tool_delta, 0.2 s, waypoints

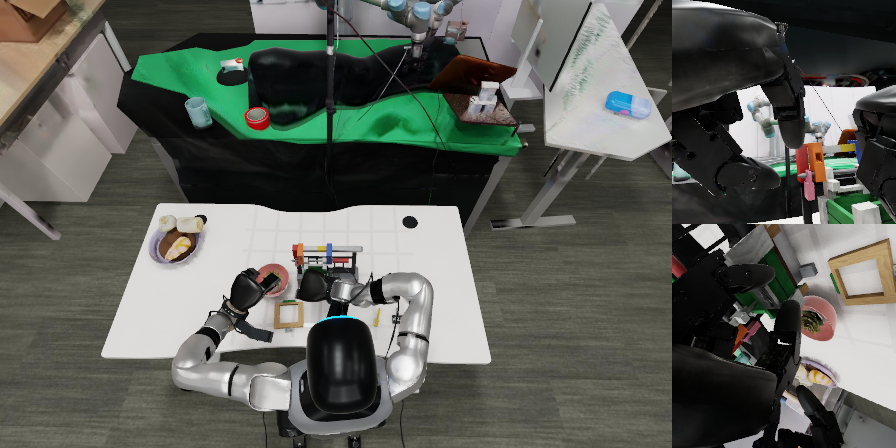R -70 981 424, -1 96 28, -100 -1 1, 23, tips -8 72 127, 1 104 125, -44 50 62. L -180 924 438, 46 63 62, -65 72 -24, 25, tips -15 -70 126, -14 -105 125, -52 -47 58. Camera 1138, -1 82 57, 100 1 0

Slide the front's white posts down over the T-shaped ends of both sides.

R501501507500499500477t500500500i500500500 L500500500500500500505t500500500i500501500
